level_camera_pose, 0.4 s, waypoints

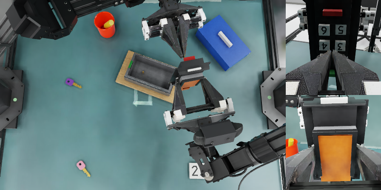R 104 560 154, -21 -1 98, 98 1 21, 48. L 89 561 225, 24 -4 -97, -97 -2 -24, 0. Camera 769, -1 98 21, 100 1 0
R526640289479499598598501521048 L522640306524496403403498476000

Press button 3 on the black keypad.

R526640289479499598598501521005 L522639307525498403403498475000
